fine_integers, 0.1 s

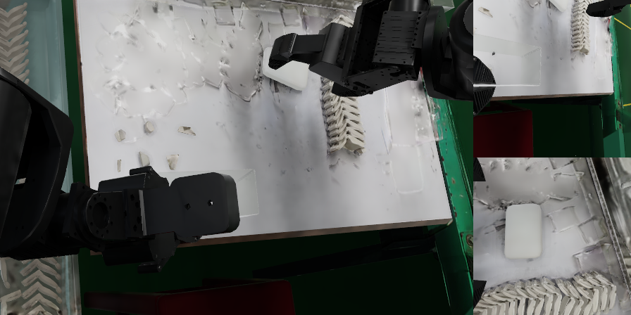R 452 -454 63, 21 -7 -98, -33 -94 0, 94. L 248 -249 100, 8 -76 -64, -100 -2 -10, 2. Camera 156 -3 697, 24 -45 -86, -13 -89 43
45238,-45374,6300,30436,-5210,3348,9440,24838,-24860,10008,17080,-17521,8962,199

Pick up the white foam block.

45249,-45379,6307,30438,-5197,3351,9440,21236,-24590,8911,17025,-17513,8844,0
